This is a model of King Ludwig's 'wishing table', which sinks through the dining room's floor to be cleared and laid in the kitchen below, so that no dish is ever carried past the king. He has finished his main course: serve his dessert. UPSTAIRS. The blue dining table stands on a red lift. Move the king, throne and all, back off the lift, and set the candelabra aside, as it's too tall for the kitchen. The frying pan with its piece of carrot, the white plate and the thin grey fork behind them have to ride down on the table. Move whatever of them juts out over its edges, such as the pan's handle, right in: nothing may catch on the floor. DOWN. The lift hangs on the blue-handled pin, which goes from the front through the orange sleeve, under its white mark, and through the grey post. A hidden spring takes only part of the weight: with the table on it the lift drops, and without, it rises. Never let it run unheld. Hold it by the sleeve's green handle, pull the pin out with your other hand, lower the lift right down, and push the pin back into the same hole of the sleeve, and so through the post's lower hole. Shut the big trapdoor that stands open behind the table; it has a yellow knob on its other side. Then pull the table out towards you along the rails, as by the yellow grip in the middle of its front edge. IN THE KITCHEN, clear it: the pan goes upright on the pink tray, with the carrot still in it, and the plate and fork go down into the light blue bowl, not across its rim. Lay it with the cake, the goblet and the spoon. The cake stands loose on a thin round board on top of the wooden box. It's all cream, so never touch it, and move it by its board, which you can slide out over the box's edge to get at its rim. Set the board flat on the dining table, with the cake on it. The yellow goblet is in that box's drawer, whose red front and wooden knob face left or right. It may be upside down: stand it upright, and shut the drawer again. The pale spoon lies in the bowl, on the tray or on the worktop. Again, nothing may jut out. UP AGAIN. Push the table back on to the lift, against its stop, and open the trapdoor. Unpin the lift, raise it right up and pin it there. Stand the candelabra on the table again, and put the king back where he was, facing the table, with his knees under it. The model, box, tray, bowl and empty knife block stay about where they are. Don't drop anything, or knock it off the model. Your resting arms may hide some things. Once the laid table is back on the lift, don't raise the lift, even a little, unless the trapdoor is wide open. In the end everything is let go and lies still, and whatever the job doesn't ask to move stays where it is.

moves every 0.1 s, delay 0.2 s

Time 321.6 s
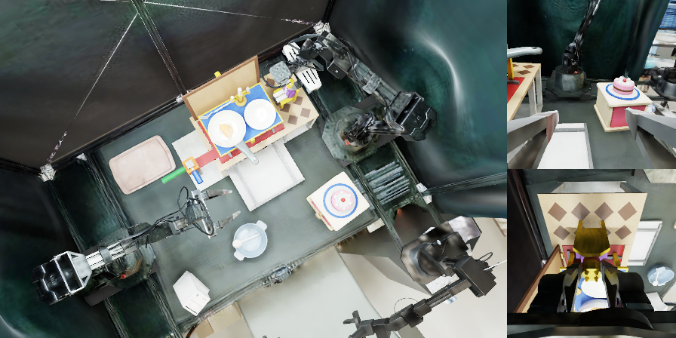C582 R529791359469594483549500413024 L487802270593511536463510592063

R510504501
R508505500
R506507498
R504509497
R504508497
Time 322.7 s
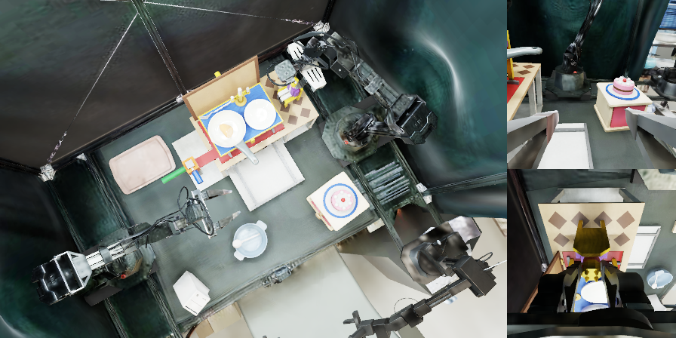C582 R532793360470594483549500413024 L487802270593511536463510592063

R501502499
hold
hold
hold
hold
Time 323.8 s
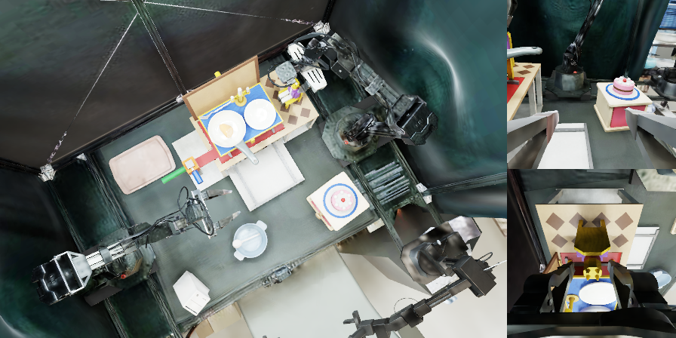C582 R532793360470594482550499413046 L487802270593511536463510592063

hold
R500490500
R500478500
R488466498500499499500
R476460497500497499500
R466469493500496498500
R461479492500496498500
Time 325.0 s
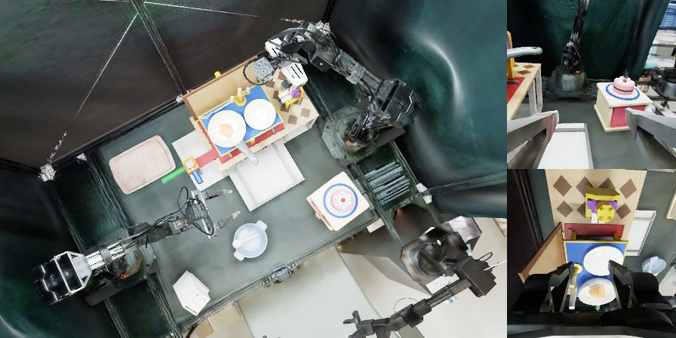C582 R516779356475594479553495415046 L487802270593511536463510592063

R471490493
R473490494502500502500
R473489495501501503500
R473489494501502503500
R476489494501501502500
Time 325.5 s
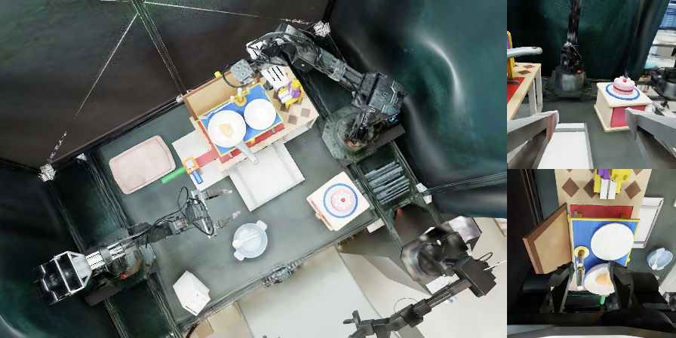C582 R503776354475595480553496415046 L487802270593511536463510592063

R481490495502501502500
R485491496502501502491
R487492497501501503491
R489492497501501503494
R490493498
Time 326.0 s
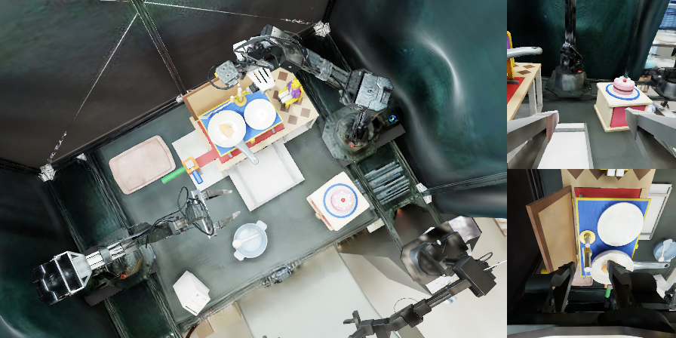C582 R495774352474595481551497414043 L487802270593511536463510592063

R490492497
R490492496
R492492497
R495493497
R498494498501501503500
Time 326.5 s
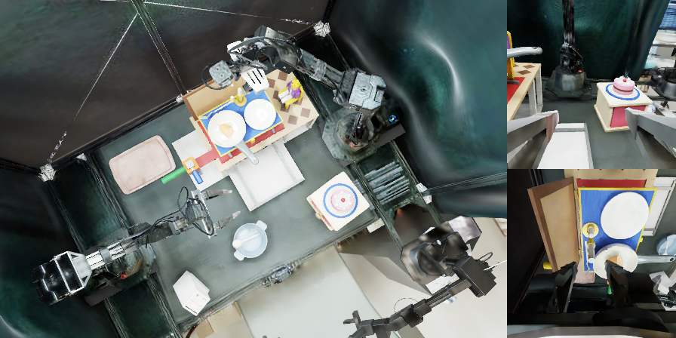C582 R491773351473594481550497414038 L487802270593511536463510592063

R499494499501501503500
R500494499
R502494499
R502495498
R501494498
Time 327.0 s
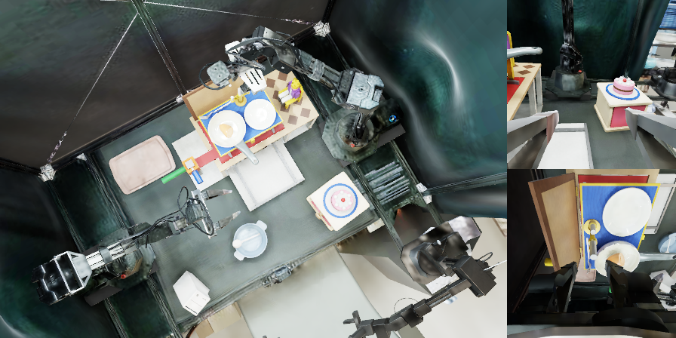C582 R489773351472594481550498413038 L487802270593511536463510592063

R501496499
R501498500
hold
hold
hold
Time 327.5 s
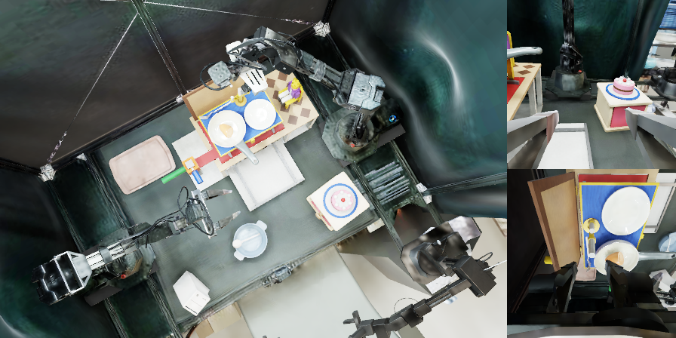C582 R490771351471594482550499413038 L487802270593511536463510592063

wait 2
R500509500
R500518500
R500516500
R501515500
R501515499
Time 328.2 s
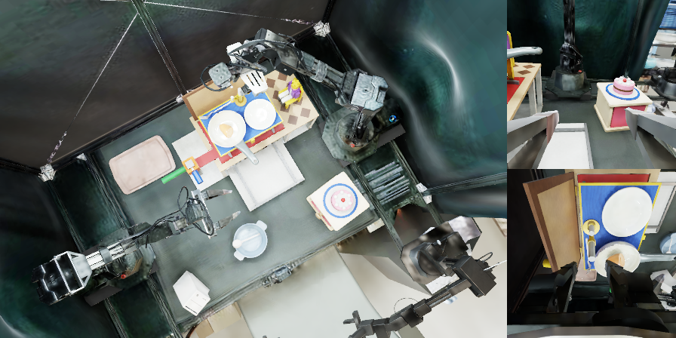C582 R490774351470594482549499413038 L487802270593511536463510592063

R501513500
R501510500
R500509499
R500507499500499499477
R500504500500499499477
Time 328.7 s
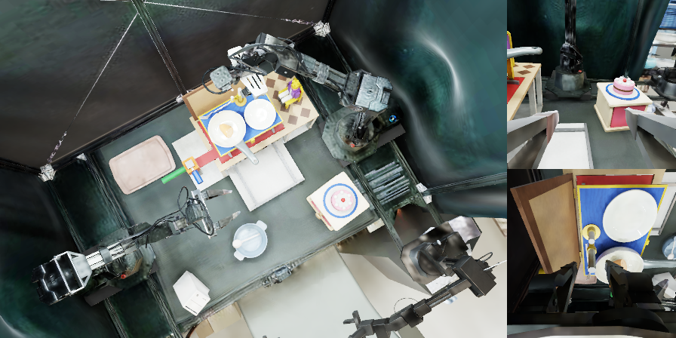C582 R490779351470594482549499413038 L487802270593511536463510592063

R500502499500499500487
hold
R500502500
hold
hold
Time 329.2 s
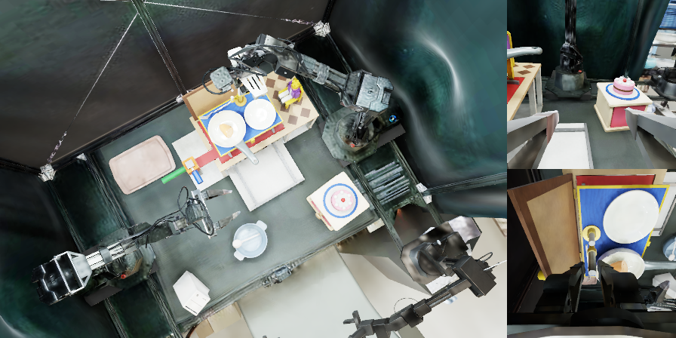C582 R490780351470594482549499413015 L487802270593511536463510592063

R500501499500499499491
R500501500500499499491
hold
hold
hold
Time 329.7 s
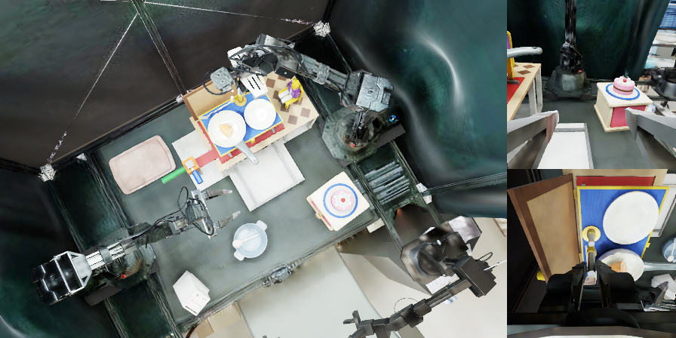C582 R490781351471594482550499413011 L487802270593511536463510592063

R499497500
R499493499
R499490500
R498488501
R498493501
R498497502
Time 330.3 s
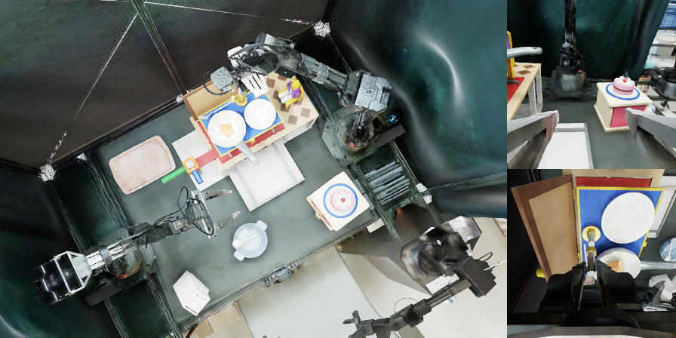C582 R491778350472594482551499414011 L487802270593511536463510592063

R498499501
R498499501
R497499501
R497500501
R499500501
hold
